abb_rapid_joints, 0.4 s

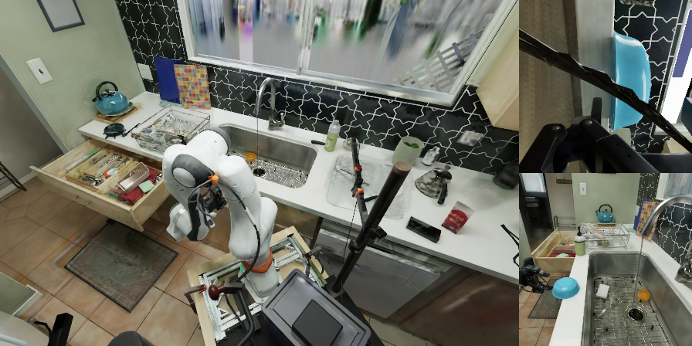R joints 39 14 5 -153 -70 85 -101, 355 -20 270, 42 -91 0, 0 0 100, 70. Camera -439 200 1169, 65 -32 -69, -44 -90 1
MoveAbsJ [39.2,14.2,5.2,-153.5,-69.7,84.6,-100.6], vmax, fine, tool0;
g_MoveTo 70.0;

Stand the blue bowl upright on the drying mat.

MoveAbsJ [35.8,14.2,1.4,-155.1,-75.9,87.4,-99.8], vmax, fine, tool0;
g_MoveTo 69.5;
